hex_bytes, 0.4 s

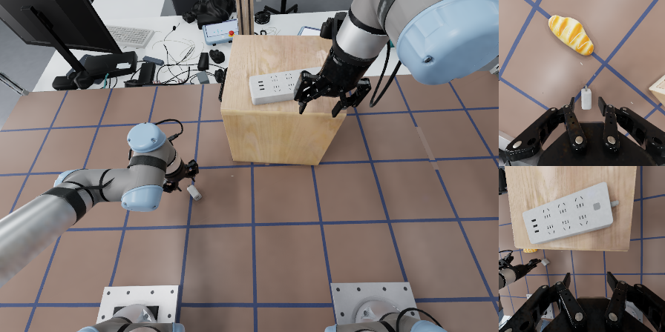R 144 410 333, -14 99 0, 99 14 -5, 78. L -262 706 268, -2 100 1, 78 1 62, 55. Camera 796, -4 90 43, 100 5 0

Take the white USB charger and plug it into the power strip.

8008008008008008001CC7FD8148A47F87D37FB624
